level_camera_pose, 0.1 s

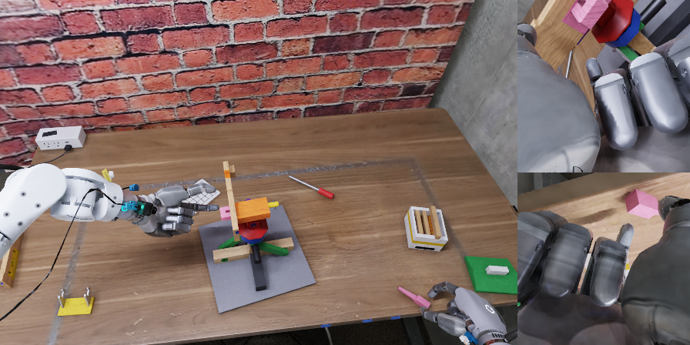R 401 845 312, -37 87 33, -67 0 -75, 31, tips -58 -145 231, -55 -185 231, -26 -147 133, -5 -150 127, 11 -158 120. L -102 652 468, 100 1 -3, -1 100 2, 56, tips -80 136 218, -79 203 218, -34 149 119, -14 153 120, 4 157 115. Camera 873, 0 76 65, 100 0 0
R600711328463587533433500425031t500500500i500500500m500500500r500500500l500500500 L474663367600501497499600502056t500500500i500500500m500500500r500500500l500500500

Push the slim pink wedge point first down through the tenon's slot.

R600713329463587533434500425032 L474663367600501497499600502059
